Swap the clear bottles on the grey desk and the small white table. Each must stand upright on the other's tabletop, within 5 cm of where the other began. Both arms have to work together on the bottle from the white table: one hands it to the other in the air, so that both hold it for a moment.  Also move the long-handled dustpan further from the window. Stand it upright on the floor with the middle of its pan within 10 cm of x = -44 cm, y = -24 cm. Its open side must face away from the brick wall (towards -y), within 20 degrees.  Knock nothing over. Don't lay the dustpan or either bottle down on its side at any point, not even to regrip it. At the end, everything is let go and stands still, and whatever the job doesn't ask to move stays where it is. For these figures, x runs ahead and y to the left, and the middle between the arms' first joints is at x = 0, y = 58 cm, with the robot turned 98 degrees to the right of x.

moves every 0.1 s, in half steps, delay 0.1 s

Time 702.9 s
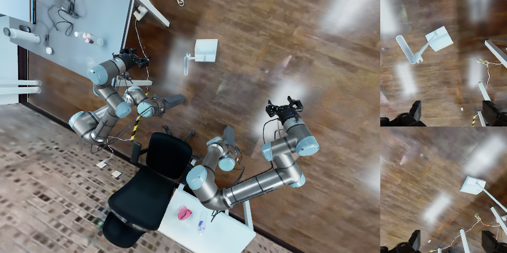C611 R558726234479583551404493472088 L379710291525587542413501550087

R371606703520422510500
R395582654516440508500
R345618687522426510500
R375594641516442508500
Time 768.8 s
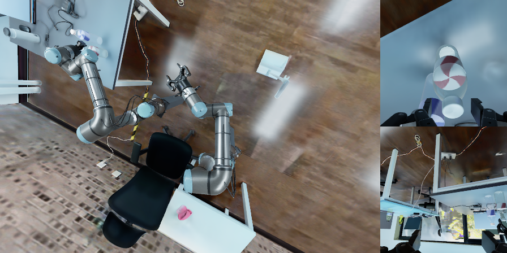C611 R414721270438538569426500433088 L238744311471590531427500432060

L498506500
L500502498500498500460
L500500498498500500466
L500500498498500500468
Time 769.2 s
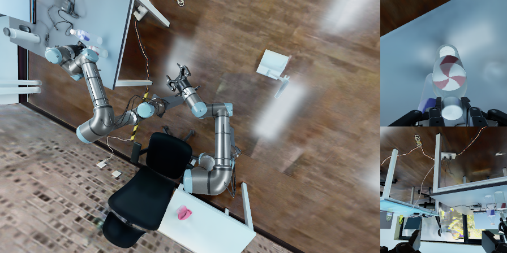C611 R414721270438538569426500433088 L238744311471590531427500432031

L500500498498500500468
L500498500498500500468
hold
L500480500
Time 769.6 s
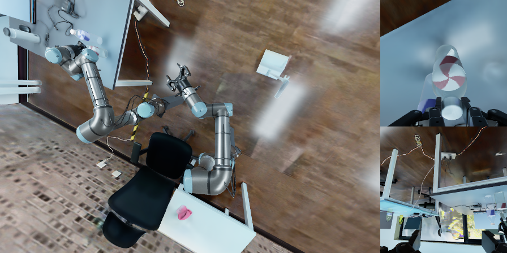C611 R414721270438538569426500433088 L238744311471591531427500431031

L502460500
L500442500
L500426502
L500438500
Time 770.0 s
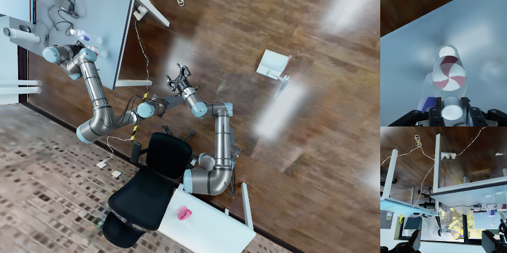C611 R414721270438538569426500433088 L238741311471591530427499432031

L500454500
L502472500
L502482500
L500488500
